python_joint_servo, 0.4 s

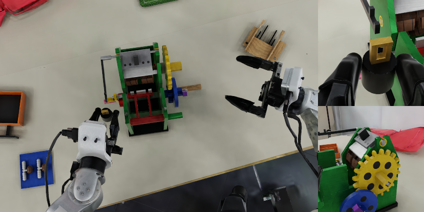R joints -19 -60 -6 4 66 6 58, 317 -175 207, 55 83 11, 83 -55 -1, 81. L joints -32 41 4 -41 -75 66 32, 329 95 162, 86 -37 -34, -40 -92 -2, 24. Camera 149 32 835, 24 -7 -97, -27 -96 0
right.servo_j([-0.333, -1.050, -0.103, 0.072, 1.145, 0.104, 1.008])
right.gripper.move(0.081)
left.servo_j([-0.564, 0.723, 0.078, -0.709, -1.310, 1.155, 0.558])
left.gripper.move(0.024)

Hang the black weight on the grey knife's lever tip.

left.servo_j([-0.613, 0.768, 0.039, -0.617, -1.233, 1.123, 0.370])
left.gripper.move(0.000)
